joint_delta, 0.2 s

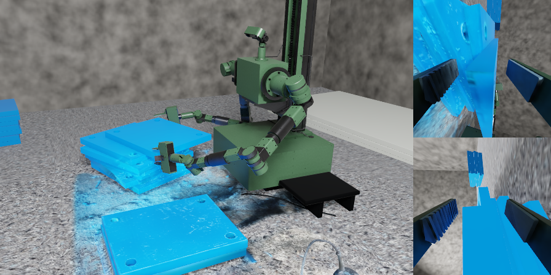R joints 82 -90 -51 -102 55 24 40, 448 -615 220, 93 -33 -18, -16 7 -98, 70. L joints 30 69 5 -70 -7 -17 -143, 592 5 225, 32 -91 -25, 4 -25 97, 71. Camera 938 1742 965, -32 -88 -34, -94 34 0

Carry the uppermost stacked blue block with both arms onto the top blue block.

R491509510495506510505504 L498483500480501503500506
